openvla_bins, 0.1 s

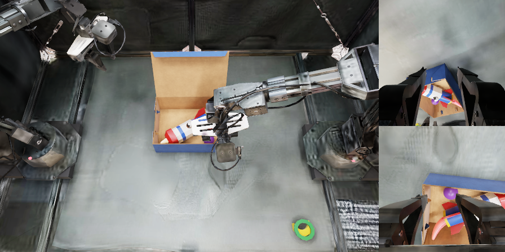R 85 33 782, 6 44 90, -99 12 1, 43. L -251 -197 796, 32 54 78, 44 -82 38, 42. Camera 828, -2 -43 -90

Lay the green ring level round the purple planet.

136 136 125 126 126 120 179 128 128 128 128 128 128 173
